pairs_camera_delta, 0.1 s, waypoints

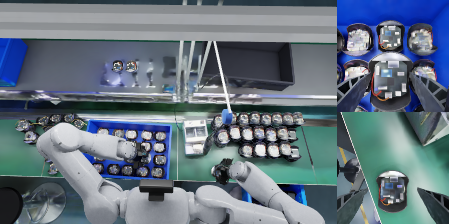R 290 342 1138, -24 24 94, 38 -87 32, 79. L -142 272 1161, 37 35 86, -6 94 -35, 64. Camera 1254, -1 -35 -94

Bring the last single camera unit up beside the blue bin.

R: position x=+5 y=+7 z=+12 rotation rx=-1.5 ry=+3.5 rz=-1.0 grip=+1 | L: position x=+0 y=-2 z=+0 rotation rx=+0.3 ry=+0.0 rz=-0.4 grip=-15
